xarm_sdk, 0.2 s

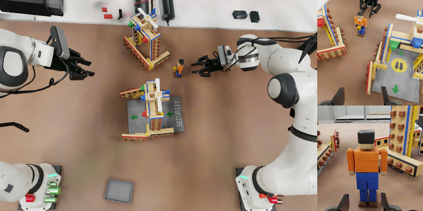R 624 -253 78, -4 96 -28, 100 5 1, 48. L 417 249 393, 21 -62 -75, -93 -36 4, 54. Camera -12 -4 1117, 35 -4 -93, 0 -100 4
right.set_servo_cartesian([623.6, -253.4, 78.0, 178.2, -73.5, 94.4])
right.set_gripper_position(458)
left.set_servo_cartesian([417.0, 249.2, 393.4, 176.9, -41.1, -66.9])
left.set_gripper_position(511)

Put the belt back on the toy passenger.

finish()
